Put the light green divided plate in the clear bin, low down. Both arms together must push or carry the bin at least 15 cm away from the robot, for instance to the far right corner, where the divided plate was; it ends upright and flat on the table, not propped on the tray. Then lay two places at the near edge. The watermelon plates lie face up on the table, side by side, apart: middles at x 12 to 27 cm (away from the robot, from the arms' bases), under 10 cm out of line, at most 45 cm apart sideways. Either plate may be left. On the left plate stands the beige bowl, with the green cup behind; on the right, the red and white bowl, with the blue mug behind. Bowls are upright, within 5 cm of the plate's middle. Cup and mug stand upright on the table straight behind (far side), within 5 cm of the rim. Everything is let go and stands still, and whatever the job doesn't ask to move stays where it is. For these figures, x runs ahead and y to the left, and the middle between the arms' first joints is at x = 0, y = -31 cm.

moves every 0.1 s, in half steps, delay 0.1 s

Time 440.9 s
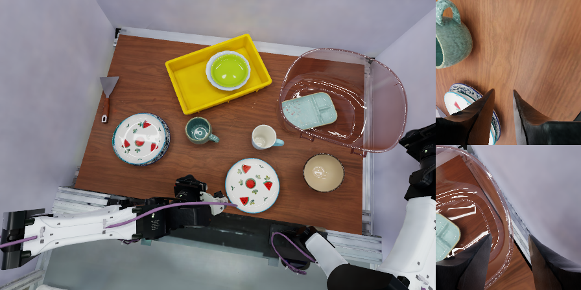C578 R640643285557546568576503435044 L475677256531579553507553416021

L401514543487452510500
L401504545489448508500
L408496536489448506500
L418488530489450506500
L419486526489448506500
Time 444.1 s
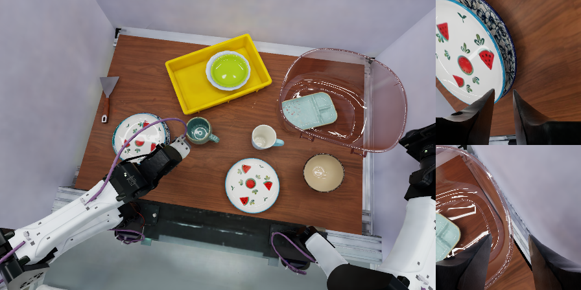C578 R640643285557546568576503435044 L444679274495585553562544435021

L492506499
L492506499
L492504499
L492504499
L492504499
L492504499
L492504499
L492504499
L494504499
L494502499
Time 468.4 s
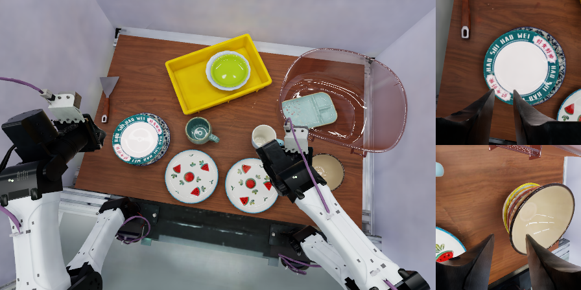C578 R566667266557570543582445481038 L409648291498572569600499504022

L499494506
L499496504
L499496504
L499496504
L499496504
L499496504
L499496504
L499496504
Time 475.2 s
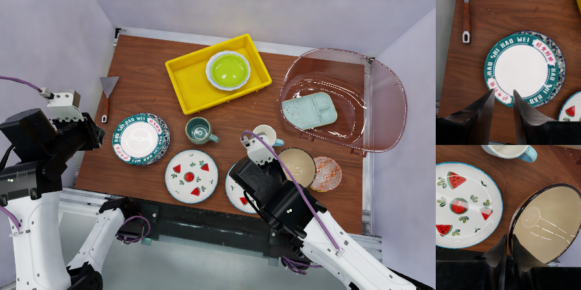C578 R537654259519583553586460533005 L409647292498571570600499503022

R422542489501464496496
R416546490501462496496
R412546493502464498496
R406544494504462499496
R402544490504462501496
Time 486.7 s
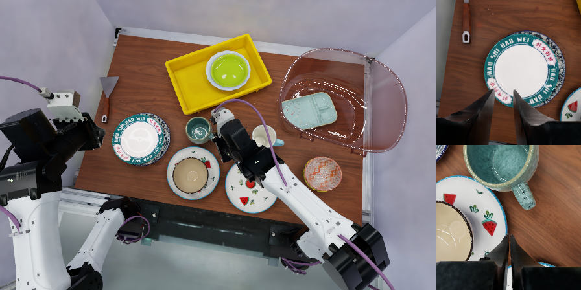C578 R497675282451577542581522554000 L409647292498571570600499503022

R507522481489494494500
R504518485493494495500
R502516488493494495500
R500516488493494497500
R500516488493494497500
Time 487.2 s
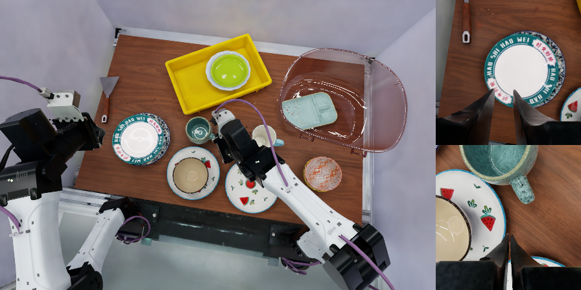C578 R498676281453578540582522553000 L409647292498571570600499503022

R501514490495494497500
R501514490495494497500
R501514490495494497500
R501514490495494497500
R501514490493494497500
R501514490493494497500
R499514492495496497500
R499512494
R499512496
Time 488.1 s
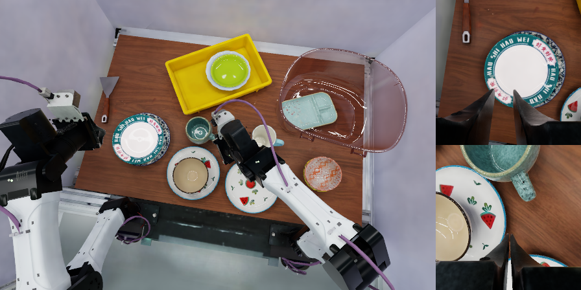C578 R498676280452579539581522555000 L409647292498571570600499503022

R499512496
R499512496
R499512496
R499512496
R499512496
R499510496
R497510496
R497510496
R497508496
R497508496
R497508496
R526512486499504490514
R553518476497508480507
R574522469498512474506
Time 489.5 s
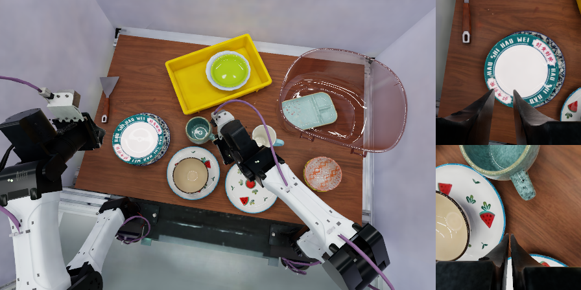C578 R500678279454580538581521554010 L409647292498571570600499503022

R596510466502516469500
R605490469508518469505
R609480474510520468506
R612480476509520466511
R618488475507522463508
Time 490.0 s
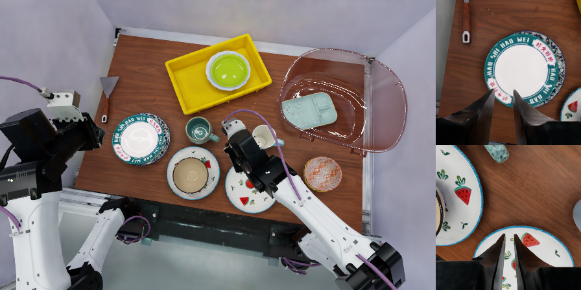C578 R514676274469585543587507549012 L409647292498571570600499503022

R619496472502522461505
R621496470502522459508
R621492472502522461508
R619490472502520461506
R619488470502520461507
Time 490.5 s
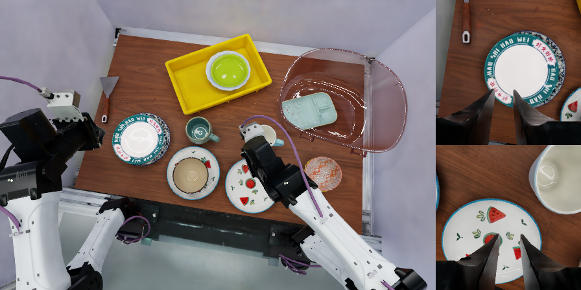C578 R532673270490587547592490539024 L409647292498571570600499503022

R618486467502520461506
R614486465502520461500
R613480459504520459500
R611476456506520459500
R605478456506520459500
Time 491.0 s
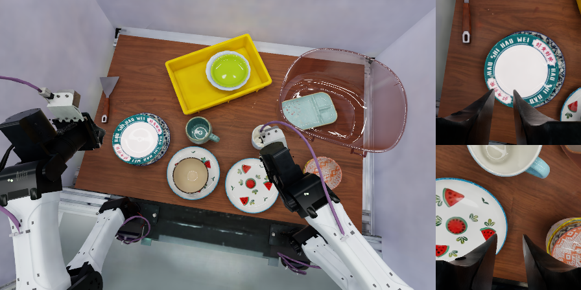C578 R548668265509586551592473529030 L409647292498571570600499503022

R601488459505520463500
R594498466503518465500
R586508469504516469500
R573508475502512473500
R554504482503510479500
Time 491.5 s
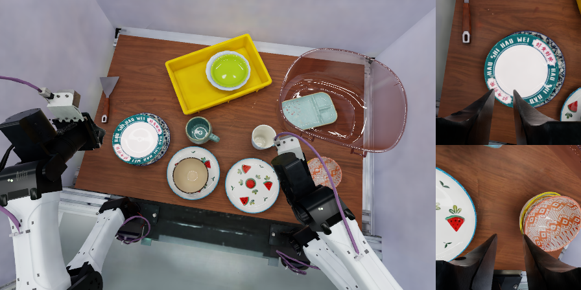C578 R561666260525582552589460521030 L409647292498571570600499503022

R543508492502508484500
R538514495502506486500
R536522495500506488500
R532518499504506489500
R527514504507506491500
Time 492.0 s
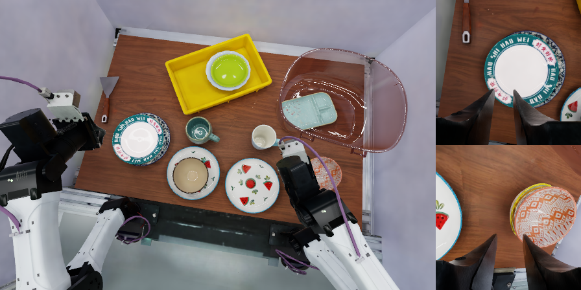C578 R565669258529581551588456521030 L409647292498571570600499503022

R525514506507504493500
R523512507507504493500
R519508505505504493500
R515504504505504493500
R512502502505506495500
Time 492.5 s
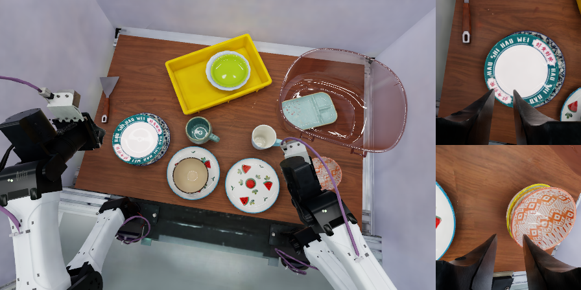C578 R567670259529580552587455520030 L409647292498571570600499503022

R512502502503506495500
R512504500503506493500
R512504500503506493500
R512504500503506493500
R512504500503504493500
R512504502503504493500
R512502500503504495500
R512502500503504495500
R512502500503504495500
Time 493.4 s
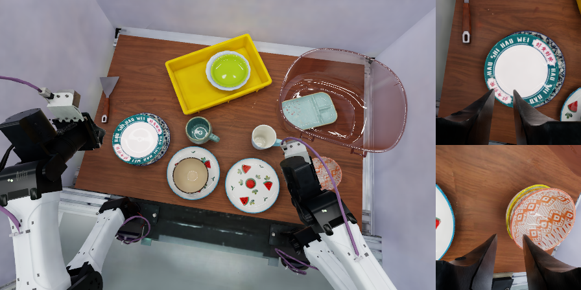C578 R567671259530580552587455520030 L409647292498571570600499503022

R512502500503504495500
R512500500503504495500
R510500501503504495500
R510500501503504495500
R512500500503506495500
R512500500503506495500
R512500500503504495500
R512500500503504495500
R512500500503504495500
R512500500503504495500
R512500500503504495500
R510500499503504495500
R508500501501504496500
R508500501
R508500501
R508500499
R520518501503506490500
R531538504504506483500
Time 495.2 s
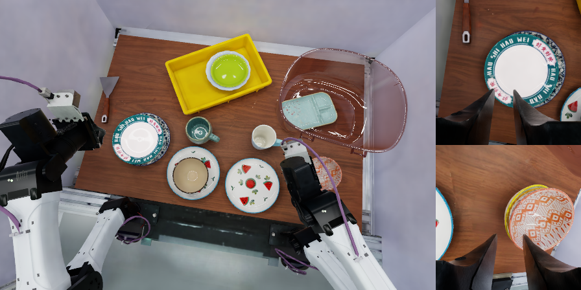C578 R568671259531579553586453519030 L409647292498571570600499503022

R539550504503508479500
R538550509503506477500
R526530514506504483500
R516518516506502489500
R510506513505502493500
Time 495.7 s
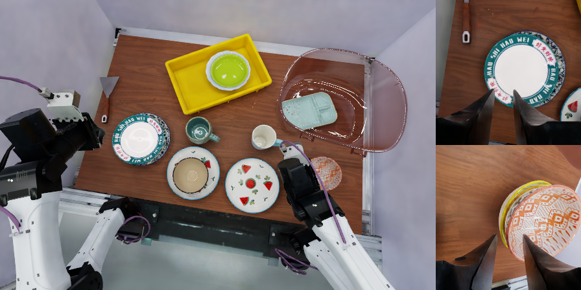C578 R574680259541576551582445517030 L409647292498571570600499503022

R507502509505502495500
R507502503501502496470
R506502501499502496470
R508502499499502496482
R508502499
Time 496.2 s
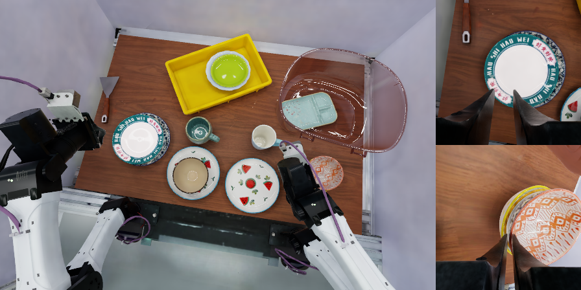C578 R574680260541575552582445516004 L409647292498571570600499503022

R506502499
R506500499
R505464505503502504497
R503428510503502510497
R501396508501500522497
R499374506501498532497
R497392496491496536497
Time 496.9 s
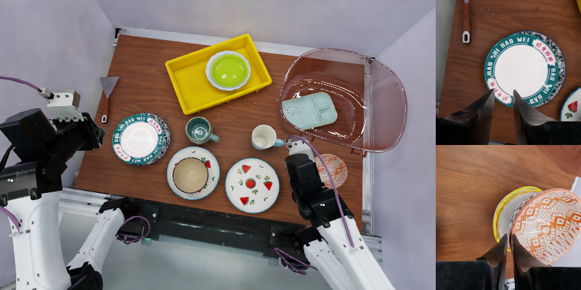C578 R574668263536577554587452511004 L409647292498571570600499503022

R492420487481492535497
R487460482479488523497
R484486484482488515497
R484500486489488508497
R489496494495492505497
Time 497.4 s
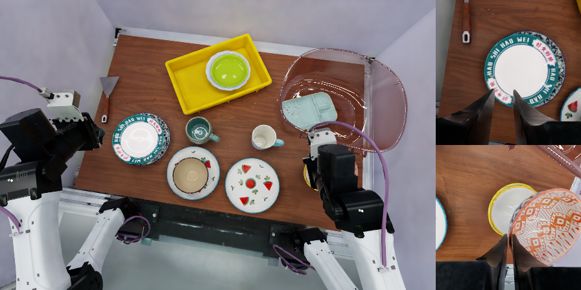C578 R574659261524584548592465515004 L409647292498571570600499503022

R492490501499494504497
R494490503
R495488505
R495488505
R497488505
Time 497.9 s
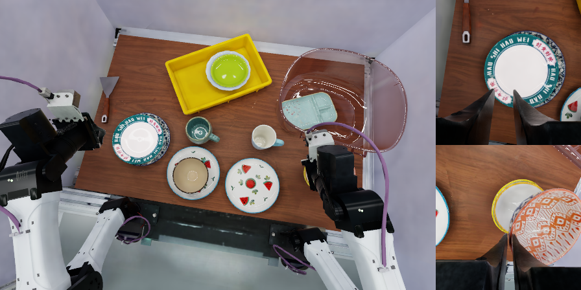C578 R574659260522585547593466517004 L409647292498571570600499503022

R497488507
R497486507
R497486507
R497486507
R497486507
R497486507
R497486507
R497488507
R497492505
R498496502
hold
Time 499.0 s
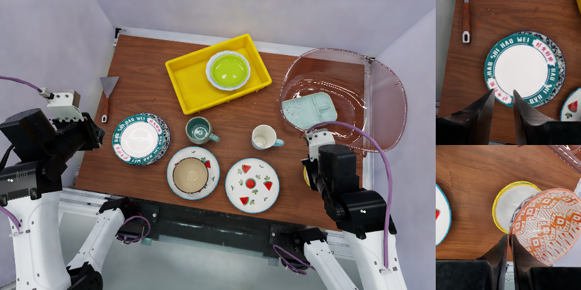C578 R573658261521585548593467518004 L409647292498571570600499503022

hold
R477486497504488499497
R454474493506476501497
R429468486506462501497
R418464482508456501497
R416482476506454499497
R417500474504456499497
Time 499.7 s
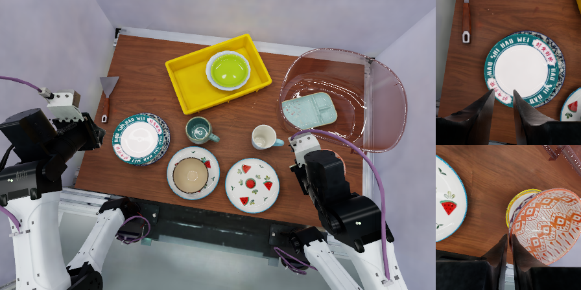C578 R561654259509584553586467538004 L409647292498571570600499503022

R421522473504458497497
R427540472504462497497
R450542479503474495497
R451544485506476497497
R446544488510476501497
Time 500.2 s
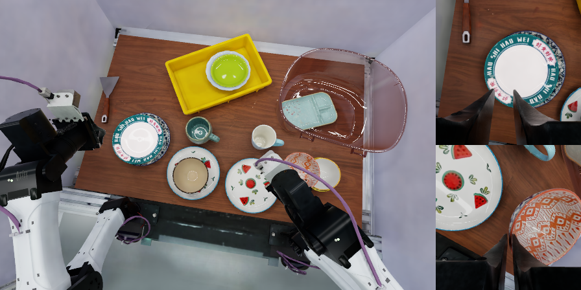C578 R547659253495585552571467562004 L409647292498571570600499503022

R450542489510478501497
R445544482510474503497
R441540480513472504497
R451532485511476504497
R448530479509472505497
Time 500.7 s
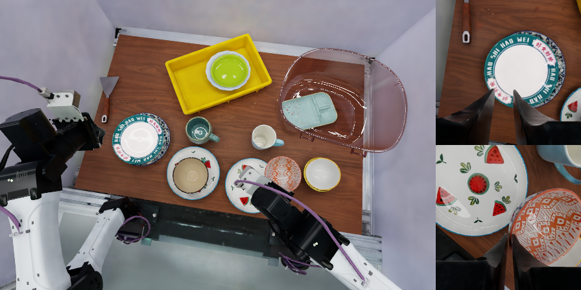C578 R536667247484585550555466576004 L409647292498571570600499503022

R446526476509470505497
R437534459509460505497
R436540453507456503497
R450554461507464503497
R457564470505472503497
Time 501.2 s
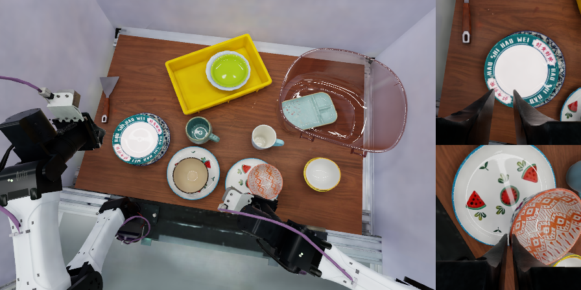C578 R526673240471584546536465587004 L409647292498571570600499503022

R471568482503482504497
R479564493503490504497
R484546498503494506497
R484532500503496506497
R489522496501496504497
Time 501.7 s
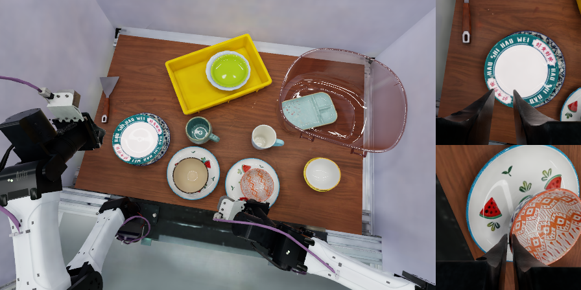C578 R524683237469585544529465589004 L409647292498571570600499503022

R495522491498496502497
R498524488498496500527
R501522490498498498527
R499518490498498500523
R503520490
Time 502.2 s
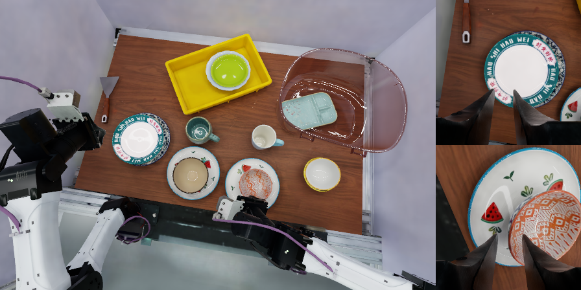C578 R523683238468584544529465589030 L409647292498571570600499503022

R503518490
R503518490
R504520489
R502486486500500500500
R499454482503502504500
R507420477
R517394475503506504500
R537390476500506498500
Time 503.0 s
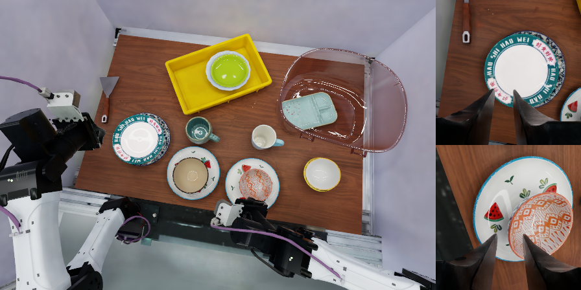C578 R520672236463581545529465589030 L409647292498571570600499503022

R555396474497506490500
R559418477494506485500
R555434478494504485500
R546470481494504485500
R536498485496502484500
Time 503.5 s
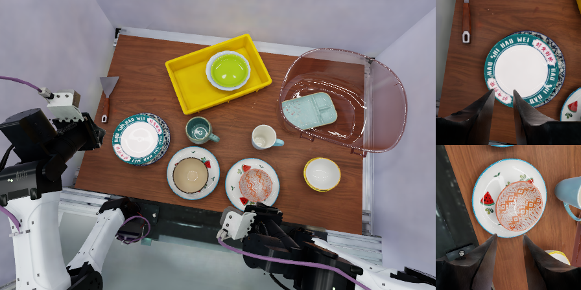C578 R525651234462581545531465588030 L409647292498571570600499503022

R527514488496502486500
R517514491497502490500
R511512494497504494500
R507510495
R507510495
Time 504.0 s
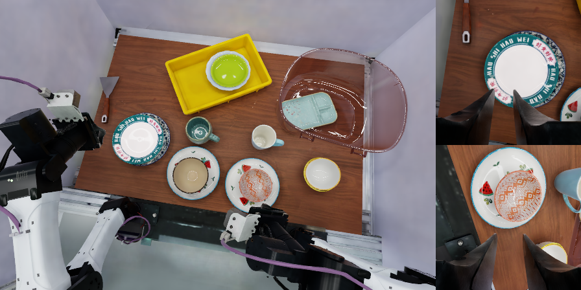C578 R527652233465583544529465589030 L409647292498571570600499503022

R507510495
R505510495
R505510495
R505510495
R505510495
R505510495
R505510495
R506508497
R504508497
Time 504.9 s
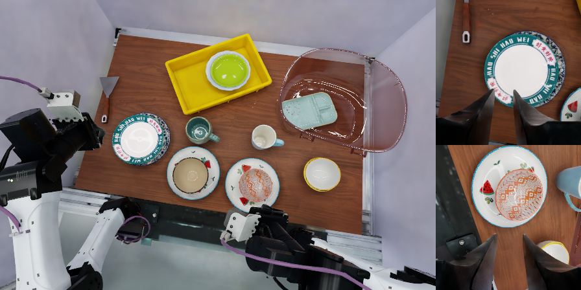C578 R528652232466583544530465589030 L409647292498571570600499503022

R504508499
R504506499
R504506499
R504506499
R504506499
R504506499
R502506500
R502506500
R502506500
R502506498
R502506498
R502506500
R502506500
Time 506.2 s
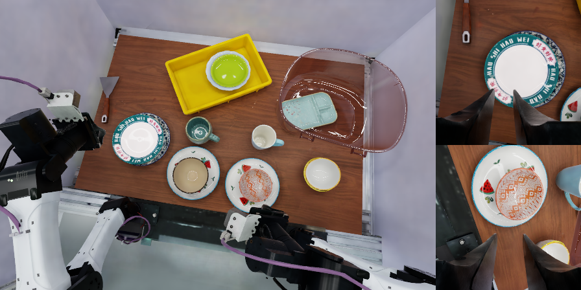C578 R528652232467583544530465589030 L409647292498571570600499503022

R502506500
R502506500
R502506500
R502506500
R502504500
hold
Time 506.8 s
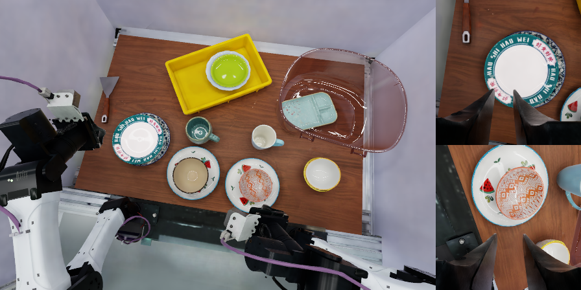C578 R528653232467584544530465589030 L409647292498571570600499503022

done
